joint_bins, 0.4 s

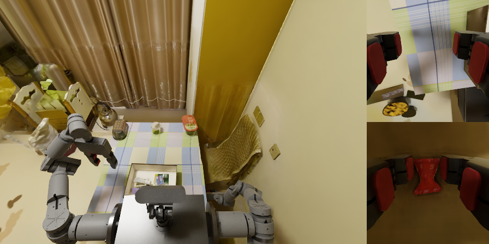R joints -58 76 116 38 -20 -26 -11, 413 -374 21, 41 -1 -91, 0 -100 1, 59. L joints -165 -61 134 -99 -80 130 -51, 400 429 668, -1 0 -100, -20 -98 0, 106. Camera -122 -49 1695, 66 -4 -75, -2 -100 3

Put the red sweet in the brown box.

128 128 128 128 128 129 128 139 128 128 128 128 128 128 128 255
